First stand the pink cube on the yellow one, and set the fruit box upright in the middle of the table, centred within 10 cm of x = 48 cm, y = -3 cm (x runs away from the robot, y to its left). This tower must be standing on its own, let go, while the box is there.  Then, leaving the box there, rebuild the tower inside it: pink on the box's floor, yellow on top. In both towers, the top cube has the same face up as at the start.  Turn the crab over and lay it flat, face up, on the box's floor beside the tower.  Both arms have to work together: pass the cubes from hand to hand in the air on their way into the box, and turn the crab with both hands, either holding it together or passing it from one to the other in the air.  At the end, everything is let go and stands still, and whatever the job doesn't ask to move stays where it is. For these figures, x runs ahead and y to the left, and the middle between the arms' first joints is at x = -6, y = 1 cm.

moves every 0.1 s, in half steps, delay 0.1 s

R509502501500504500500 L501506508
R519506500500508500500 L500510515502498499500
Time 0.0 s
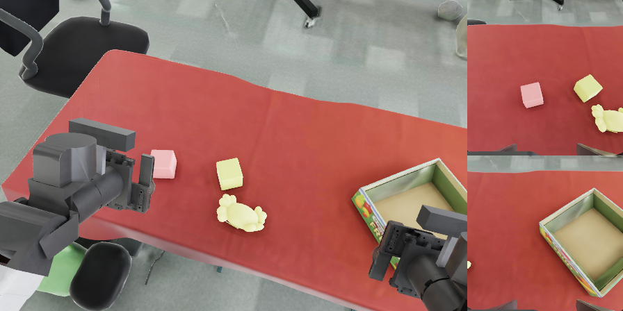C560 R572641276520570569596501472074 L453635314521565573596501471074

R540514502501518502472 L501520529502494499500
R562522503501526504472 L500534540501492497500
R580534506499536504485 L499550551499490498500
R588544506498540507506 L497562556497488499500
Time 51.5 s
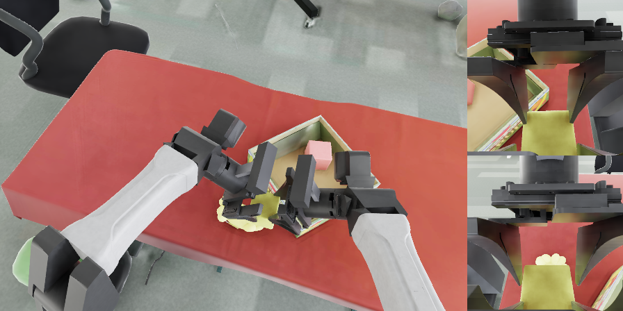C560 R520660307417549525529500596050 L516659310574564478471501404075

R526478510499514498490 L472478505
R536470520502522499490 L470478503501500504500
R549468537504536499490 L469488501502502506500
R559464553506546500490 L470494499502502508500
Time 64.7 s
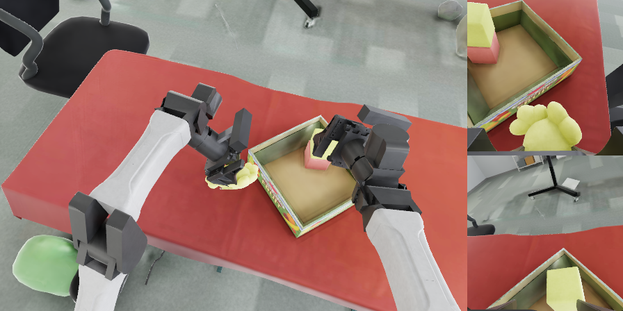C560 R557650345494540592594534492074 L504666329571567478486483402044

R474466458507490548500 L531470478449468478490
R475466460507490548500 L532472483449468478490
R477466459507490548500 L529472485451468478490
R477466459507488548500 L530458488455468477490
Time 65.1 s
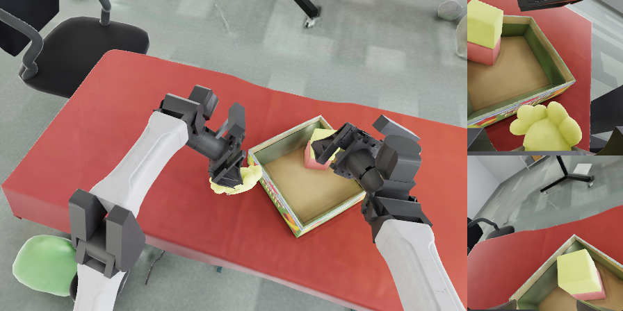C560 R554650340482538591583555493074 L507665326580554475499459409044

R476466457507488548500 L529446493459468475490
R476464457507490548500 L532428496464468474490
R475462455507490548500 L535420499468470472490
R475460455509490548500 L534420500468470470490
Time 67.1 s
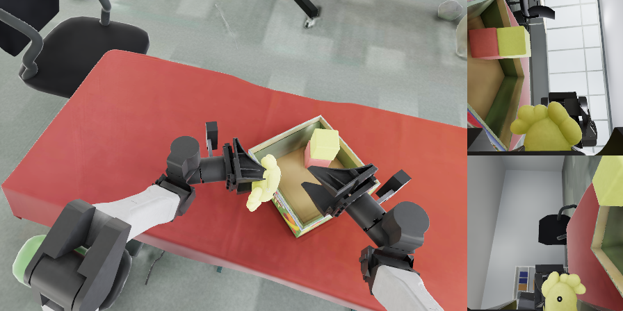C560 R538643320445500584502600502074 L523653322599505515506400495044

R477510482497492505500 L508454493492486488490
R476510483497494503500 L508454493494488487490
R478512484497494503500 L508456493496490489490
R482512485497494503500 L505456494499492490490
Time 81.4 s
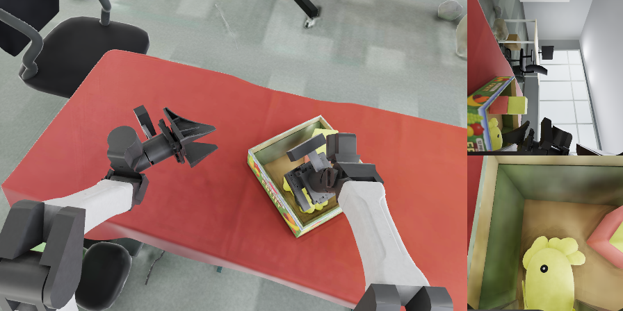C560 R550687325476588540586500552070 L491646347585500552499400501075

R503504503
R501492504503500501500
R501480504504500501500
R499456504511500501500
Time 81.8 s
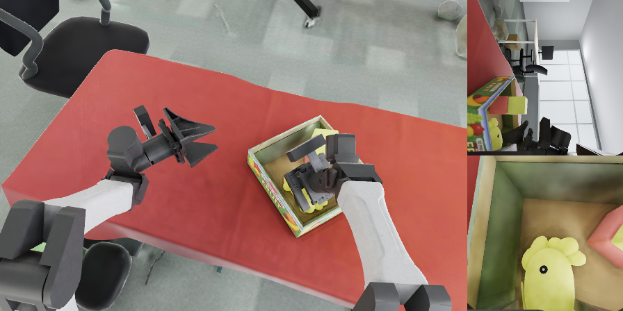C560 R550687326476588540586500552070 L491646347585500552499400501075

R498430507517500501500
R498394507523500501500
R498360507531500499500
R499340496535500499500
R502340480535500499500
R509358457531500499500
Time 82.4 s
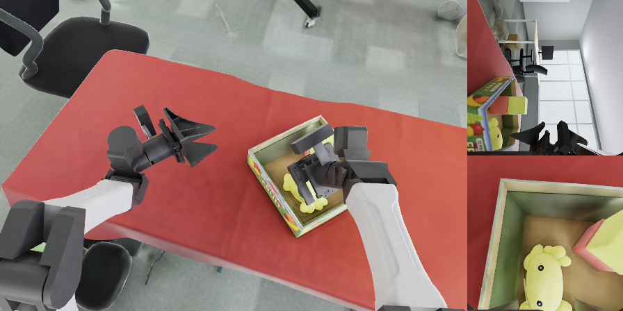C560 R550672327476583550586493551070 L491646347585500552499400501075

R513376441527500500500
R517400434523500499500
R521414433521498500500
R515432449519498500500
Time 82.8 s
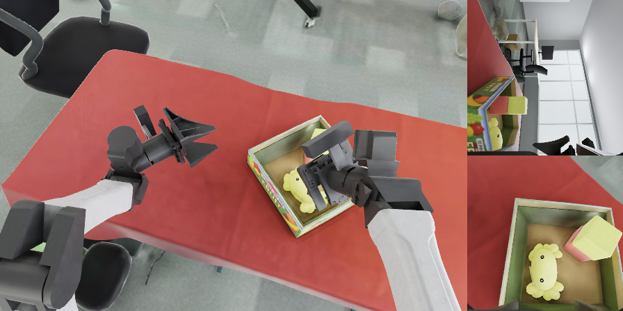C560 R551655318478577560586486549070 L491646347585500552499400501075

R509446462515496501500
R502462479511496501500
R498476486509496501500
R497482490506496500500
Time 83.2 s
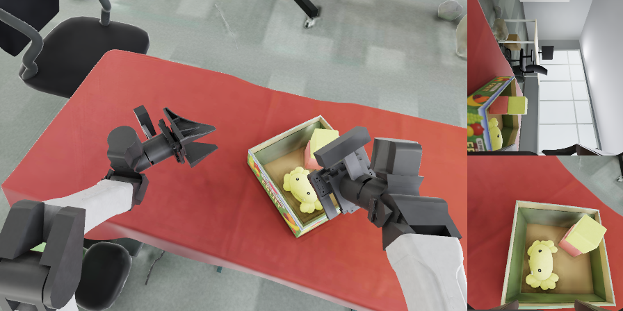C560 R553649314478574564586484548070 L491646347585500552499400501075

R496482489506496500500
R497476490507496502500
R497476490507496502500
R497476490507496502500
R499476490506498500500
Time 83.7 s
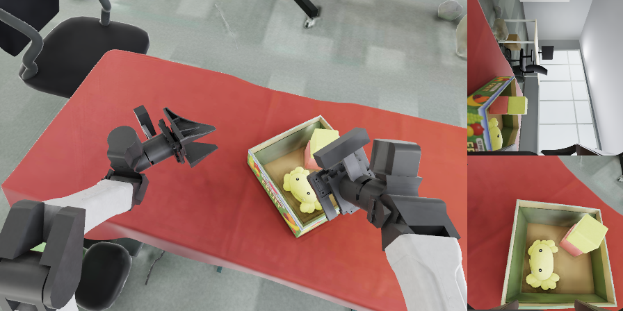C560 R553650313478574564586484549070 L491646347585500552499400501075

R499476490506498500500
R499476490506498500500
R499476490506498500500
R499476490506498500500
R499476490506498500500
R499478490506498500500
R498486494
R499496498
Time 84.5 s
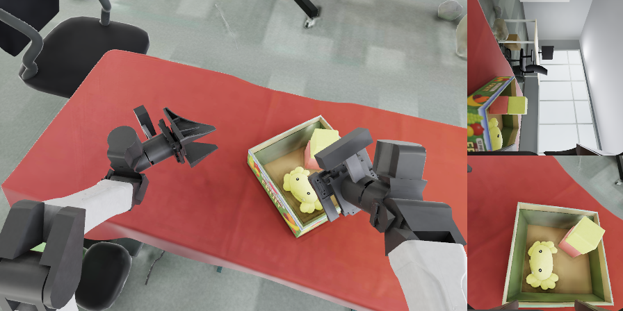C560 R553647312478572566586482549070 L491646347585500552499400501075

R500504500
R500506500
R500506500
R500506500
R500506500
R500506500
R500506500
R500506500
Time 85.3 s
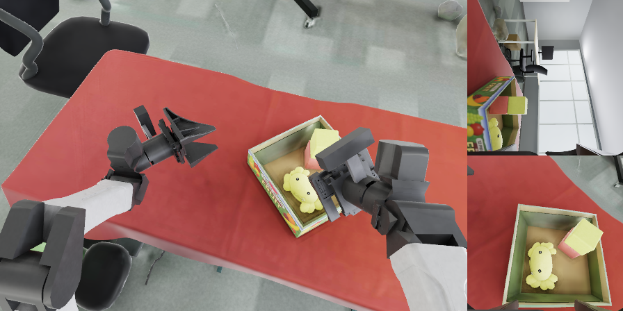C560 R553646312478572566585482549070 L491646347585500552499400501075

R500506500
R500504500
hold
hold
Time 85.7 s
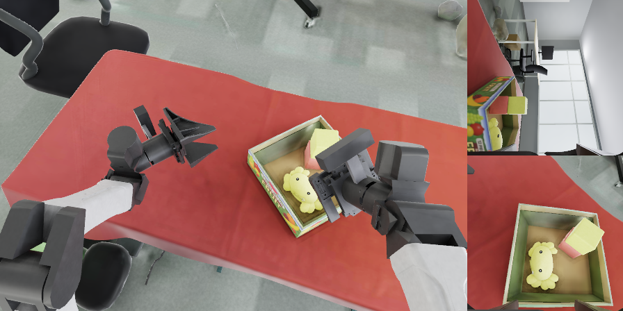C560 R553647312477572566585482549070 L491646347585500552499400501075

hold
hold
hold
hold
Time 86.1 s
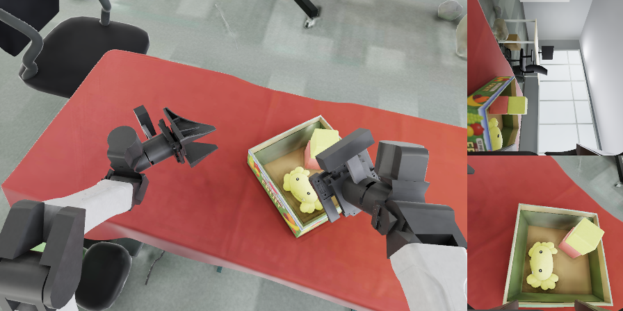C560 R553647312477572566585482549070 L491646347585500552499400501075

hold
hold
hold
hold
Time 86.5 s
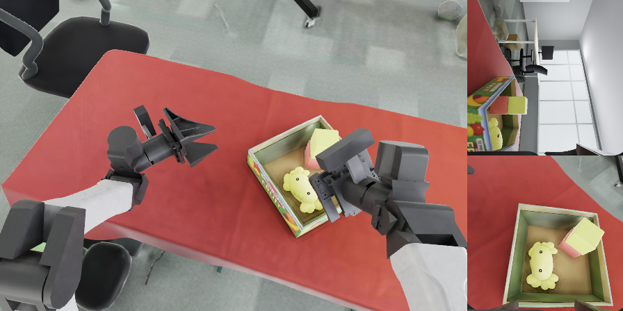C560 R553647312477572566585482549070 L491646347585500552499400501075

hold
hold
hold
hold
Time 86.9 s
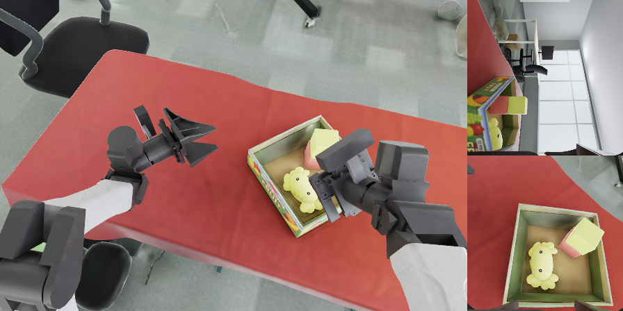C560 R553647312477572566585482549070 L491646347585500552499400501075

done
